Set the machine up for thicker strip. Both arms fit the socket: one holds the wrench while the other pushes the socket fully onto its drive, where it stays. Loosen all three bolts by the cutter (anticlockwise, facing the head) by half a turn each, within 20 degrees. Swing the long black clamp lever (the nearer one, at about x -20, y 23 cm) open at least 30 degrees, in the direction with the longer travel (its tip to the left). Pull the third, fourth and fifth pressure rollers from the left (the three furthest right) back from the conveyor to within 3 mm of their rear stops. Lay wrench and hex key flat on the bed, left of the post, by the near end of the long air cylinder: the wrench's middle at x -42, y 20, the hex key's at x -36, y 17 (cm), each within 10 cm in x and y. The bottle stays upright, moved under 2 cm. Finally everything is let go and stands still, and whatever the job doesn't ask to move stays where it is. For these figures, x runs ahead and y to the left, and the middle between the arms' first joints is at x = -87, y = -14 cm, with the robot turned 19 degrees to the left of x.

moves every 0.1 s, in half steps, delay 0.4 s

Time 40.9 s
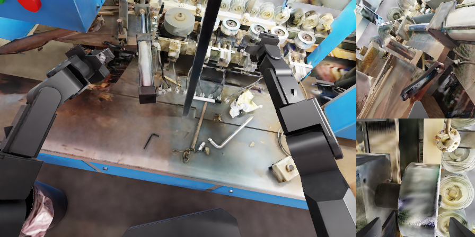C563 R596629411507521598502402521057e610609289 L456611360532526591553575460000e415600244

R496494504 L506500501
R496494502 L504500500
R496494502
R496496502
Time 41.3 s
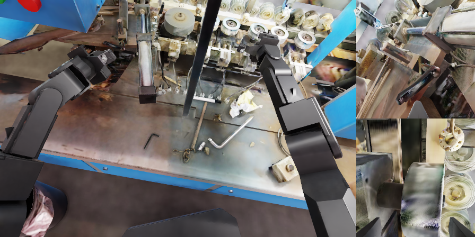C563 R597629411507522597502402522057e610608289 L458611360533526591553574459000e415600243

R496496502
hold
hold
R502504498
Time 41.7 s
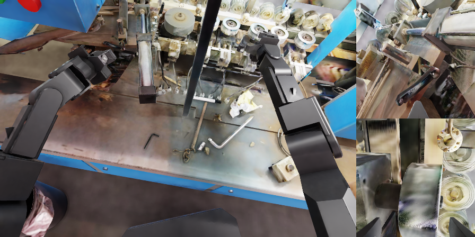C563 R596629411507521597502402521057e609608289 L458611360534526591553574459000e415600243

R502504498
R502502500
hold
R502504498
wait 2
R500502500502500500492
R502502500502500500492
R500504498500500500485
R502506498498502500485
R500504500500500500485
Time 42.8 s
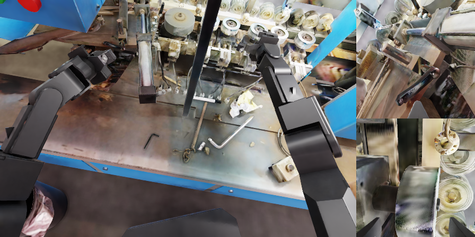C563 R596628411507521598502402521055e609608290 L458611360534526591553574459000e415600243

R500504500500500500485
R500502500500500500485
R500502500500500500492
R502502500500500500492
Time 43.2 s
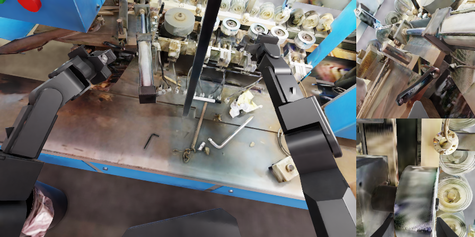C563 R596628411507521598502402521034e609608290 L458611360534526591553574459000e415600243

R500502500500500500492
hold
hold
hold
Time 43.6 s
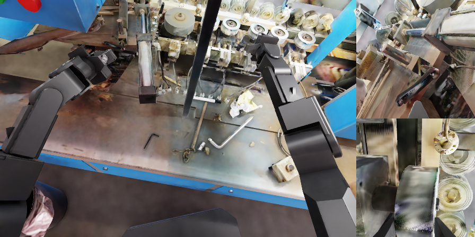C563 R596628411507521598502402521032e609608290 L458611360534526591553574459000e415600244

R500502496
R499502494
R497504492
R491504491
R491504491
R491504489
R489504489
R489504489
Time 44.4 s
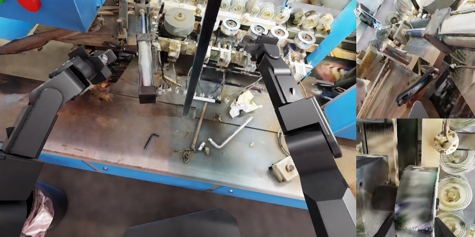C563 R596628411508521598501402521032e610608289 L458611360534526591553574459000e415600244

R489504489
R489504489
R489504489
R489504489
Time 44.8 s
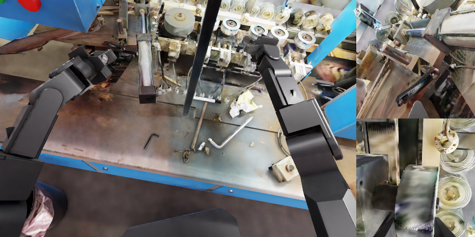C563 R596628410508521598501402521032e611610288 L458611360534526591553574459000e415600244

R489504487
R489504487
R489504487
R487504489
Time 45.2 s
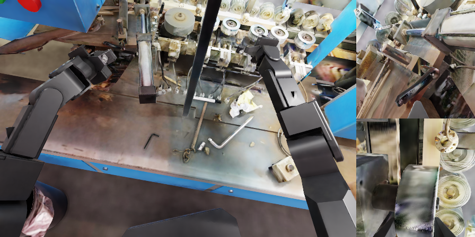C563 R596628409508520598500402521032e612611288 L458611360534526591553574459000e415600244

R500500500500500500490
R500500500500500500490
R508498499
R506498497
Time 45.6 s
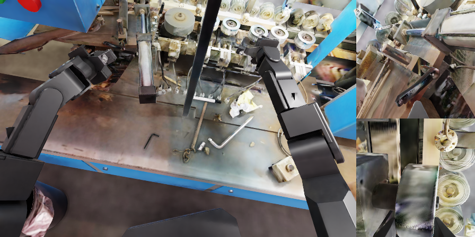C563 R596628408508520598500402520032e613612287 L458611360534526591553574459000e415600244

hold
R496504500500496504526
R492508503497494506526
R496510502498498504519
R502506500
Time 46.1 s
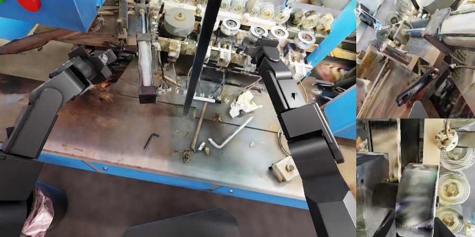C563 R596628408509520597500402521032e613612287 L458611360534526591553574459000e415600244

hold
hold
R500496478
R498492454
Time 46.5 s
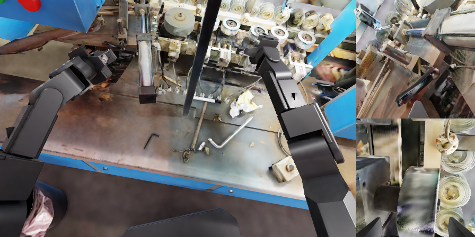C563 R595628408507520598501402520056e614612287 L458611360534526591553574459000e415600244

R499482446
R512478451
R536476475504502502500
R557482495504506502500
R554494503502508502500
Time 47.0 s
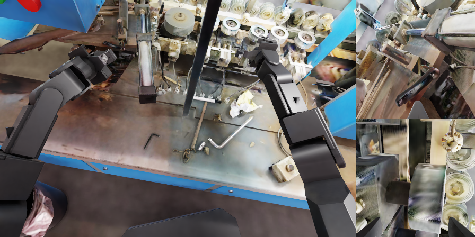C563 R595630403508523597501403523056e617615284 L458611360534526591553574459000e415600244

R564498504500510502500
R570502506498510500500
R574498507498512500500
R557494513500510500500
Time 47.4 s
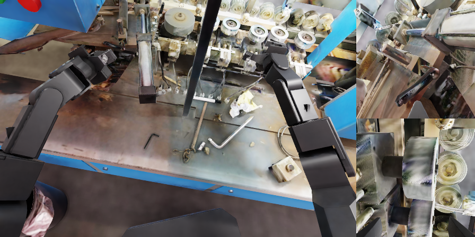C563 R601627399510521597502402521056e624618280 L458611360534526591553574459000e415600244

R534484523504506502500
R519484530
R509492529
R498498524
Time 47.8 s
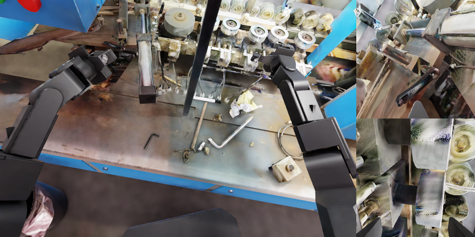C563 R611630399514523596503403522056e626616279 L458611360534526591553574459000e415600244

R499498516
R503494514
R505490516
R498490520
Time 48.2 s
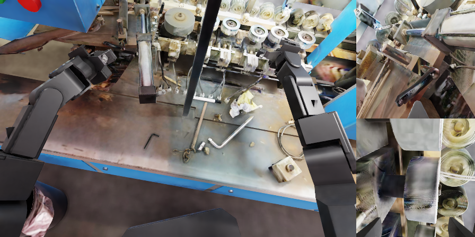C563 R616629404517521596505402520056e624613281 L458611360534526591553574459000e415600244

R498490520
R499492516
R501492510
R499490506
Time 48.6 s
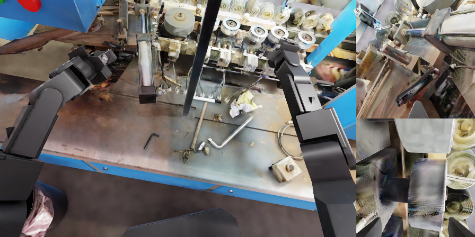C563 R617630406517521596505402521056e621612283 L458611360534526591553574459000e415600244

R497486506
R495484506
R495484506
R493484505
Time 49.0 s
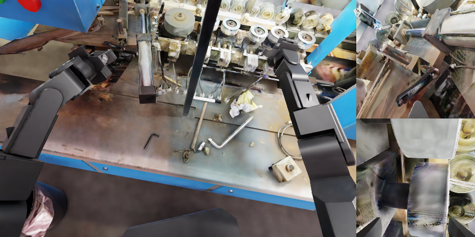C563 R617630408517522596505402521056e619610285 L458611360534526591553574459000e415600244

R496486504
R498494502
hold
hold
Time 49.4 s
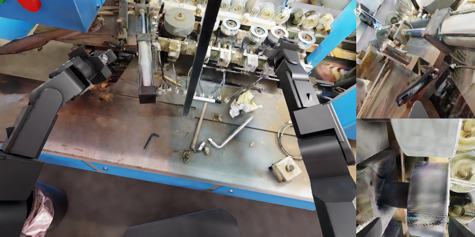C563 R617630408517521596505402521056e619609286 L458611360534526591553574459000e415600244

R500500500498500500492
R500500500500500500492
R500496500500500500485
R500500500500500500485
R500498500500500500485
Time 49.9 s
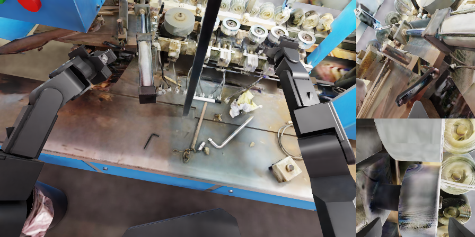C563 R617629408517521596505402521055e618609286 L458611360534526591553574459000e415600244

R500502500500500500485
R500504500498500500485
R500504498498500500492
R500504500500500500492
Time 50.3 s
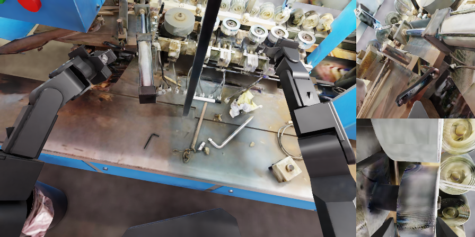C563 R617628408517521596505402520033e618608286 L458611360534526591553574459000e415600244

R500502500500500500492
R500504498
R500504498
hold
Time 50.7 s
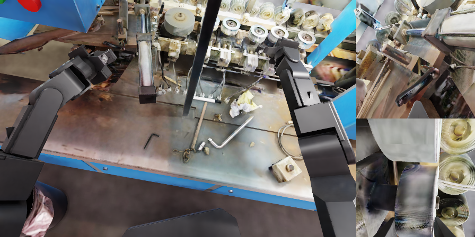C563 R617628408517521596505402520032e618608286 L458611360534526591553574459000e415600244

hold
hold
R500504500
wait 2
R500502498
R498502496
R501504492
R495504491
R491506491
R489506491
R491506489
R491506489
R491506489
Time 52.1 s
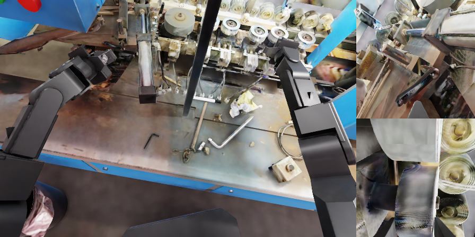C563 R617628408517521596504402521032e619609286 L458611360534526591553574459000e415600244

R491506489
R491506489
R489506489
R489506489
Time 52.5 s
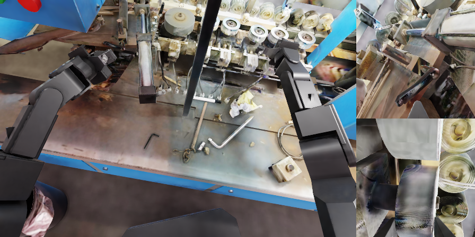C563 R616628407517521596503402521032e620610285 L458611360534526591553574459000e415600244

R491506489
R491506489
R491506489
R489506489
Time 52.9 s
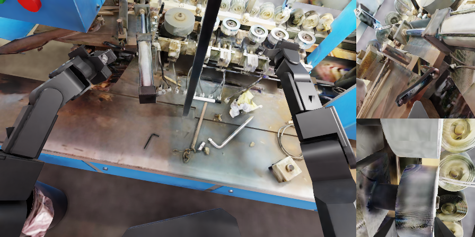C563 R616628406518521596503402521032e621611284 L458611360534526591553574459000e415600244

R491506489
R491506491
R491506493
R491508493
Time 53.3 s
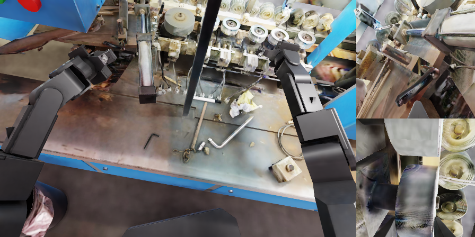C563 R616628405518521596503402521032e622612283 L458611360534526591553574459000e415600244

R491506493
R491506493
R490506495
R490506495
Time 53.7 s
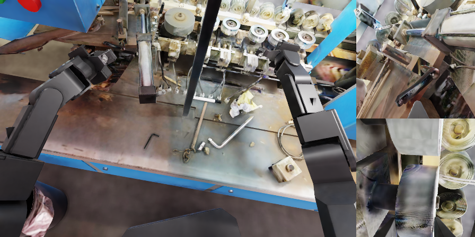C563 R616628404517521596503402520032e623613282 L458611360534526591553574459000e415600244

R490508495
R492506497500496502525
R492506501500496502525
R498506502500498502518
R502506500
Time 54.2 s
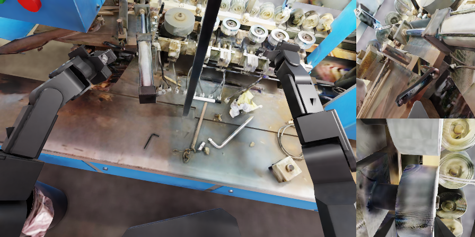C563 R616628404517521596503402520032e623613282 L458611360534526591553574459000e415600244

R504504500
R504504500
R504504500
R506504501
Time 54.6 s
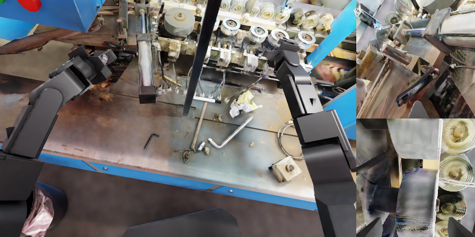C563 R615628404516521597504402520055e623613282 L458611360534526591553574459000e415600244

R504504500
R506504501
R504502500
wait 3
R496494478
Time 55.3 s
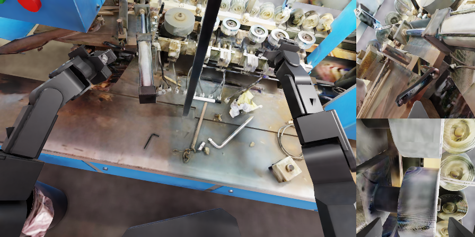C563 R616628404516521596504402520055e623613282 L458611360534526591553574459000e415600244

R492490455
R493482447
R500474452504498498500
R528472474504504498500
R549478494506504499500
